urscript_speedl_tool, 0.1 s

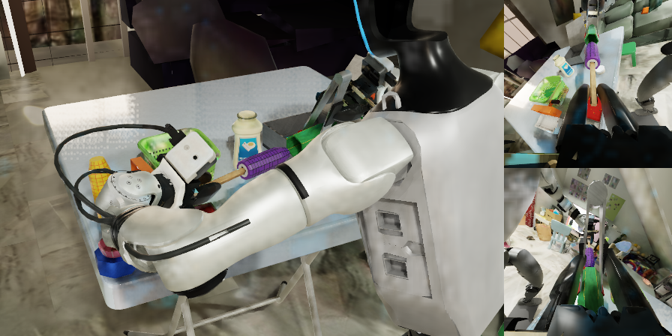R 125 374 868, -73 -1 -68, -61 -42 67, 34. L -61 430 729, 56 34 75, 63 42 -66, 9. Camera 571, 0 48 87, 100 0 0

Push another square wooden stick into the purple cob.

speedl(in_tool([-0.033, 0.093, 0.052, -0.51, -0.14, 0.12]), a=5) # right
rq_move(255) # right
speedl(in_tool([-0.012, 0.017, -0.052, 0.16, 0.00, -0.42]), a=5) # left
rq_move(255) # left
